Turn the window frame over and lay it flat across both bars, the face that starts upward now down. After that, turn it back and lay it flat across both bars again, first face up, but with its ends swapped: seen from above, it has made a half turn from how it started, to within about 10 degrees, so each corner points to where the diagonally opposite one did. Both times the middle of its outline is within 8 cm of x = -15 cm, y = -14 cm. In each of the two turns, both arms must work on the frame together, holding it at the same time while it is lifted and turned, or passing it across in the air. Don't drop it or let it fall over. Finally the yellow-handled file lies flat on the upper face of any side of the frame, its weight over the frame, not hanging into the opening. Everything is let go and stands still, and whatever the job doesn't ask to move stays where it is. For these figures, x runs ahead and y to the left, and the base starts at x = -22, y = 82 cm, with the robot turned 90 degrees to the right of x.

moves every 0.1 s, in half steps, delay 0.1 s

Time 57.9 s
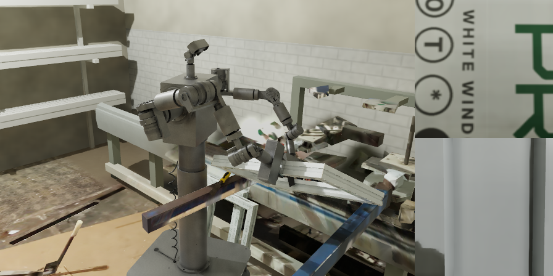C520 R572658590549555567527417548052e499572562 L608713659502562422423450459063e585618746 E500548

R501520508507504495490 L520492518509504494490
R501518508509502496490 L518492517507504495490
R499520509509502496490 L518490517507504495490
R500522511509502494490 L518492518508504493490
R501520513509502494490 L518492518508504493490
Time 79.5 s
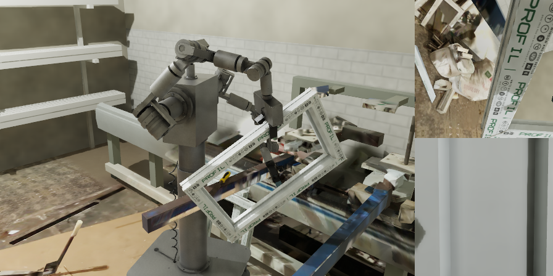C520 R560622598515596522463485592052e490545605 L585708663513525404462412472081e583649781 E500548

R484484504487476495490 L501490508495492524500
R490490502492482497490 L500494506497496514500
R491490504491478495490 L500494504495496515500
R487484505489476494490 L502488506493492526500
R484482504488464492490e475484497 L503488507495490530500
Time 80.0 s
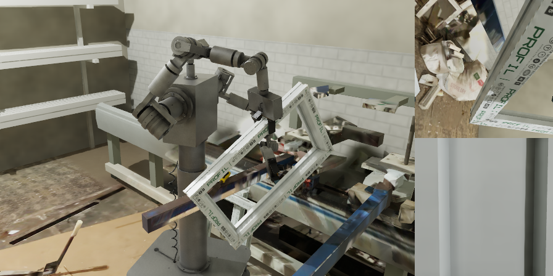C520 R557619600516597517446494584052e486542607 L585705665514523404480405475081e583649783 E500548

R484486504491462493490e475484493 L502486506494490528500
R486486503491468493490 L500486504493490531500
R486488502491468493490 L502486504494490533500
R487490501491464493490 L502484504494490533500
R489490500493466492490 L501482502491490532500
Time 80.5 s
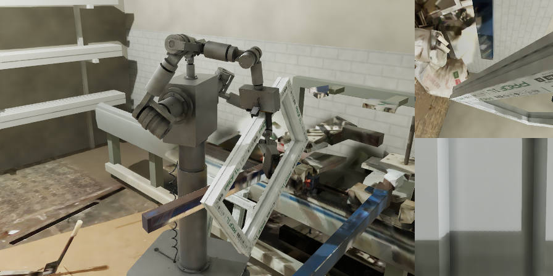C520 R552615601516598514420505560052e479538607 L586701666516521404512403480081e583649786 E500548

R489492500493468494490 L501484502491492532500
R491494499493468494490 L500484500494492533500
R493496499493468494490 L502482499494490533500
R493496499493468494490 L502482499494490533500
R493498499495468493490 L501484497494492533500
